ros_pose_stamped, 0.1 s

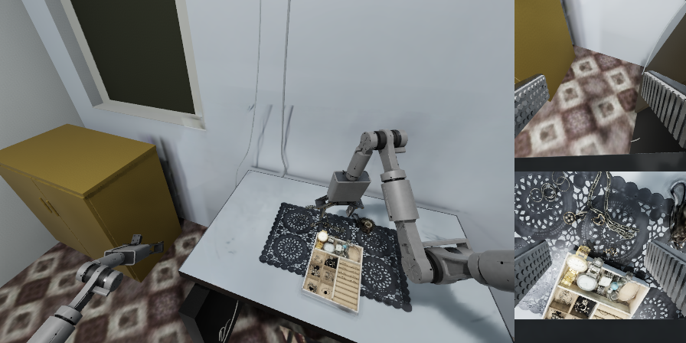R 587 -263 106, 18 1 -98, 1 -100 0, 81. L 596 424 -67, 74 -3 -68, -1 -100 3, 81. Base. Camera 55 1 683, 81 0 -59, 0 -100 -1
right_pose: {position: {x: 0.5874, y: -0.2629, z: 0.1064}, orientation: {x: -0.996, y: -0.005, z: -0.092, w: 0.003}}
right_gripper: {position: 0.0806}
left_pose: {position: {x: 0.5962, y: 0.4240, z: -0.0670}, orientation: {x: 0.915, y: 0.001, z: 0.402, w: 0.015}}
left_gripper: {position: 0.0806}
base: {forward: 0.0000, left: 0.0000, turn_left: 0.000}

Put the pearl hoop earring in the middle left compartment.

right_pose: {position: {x: 0.5875, y: -0.2628, z: 0.1065}, orientation: {x: -0.996, y: -0.005, z: -0.092, w: 0.003}}
left_pose: {position: {x: 0.5963, y: 0.4239, z: -0.0670}, orientation: {x: 0.915, y: 0.001, z: 0.402, w: 0.015}}
base: {forward: 0.0099, left: -0.0021, turn_left: 0.009}
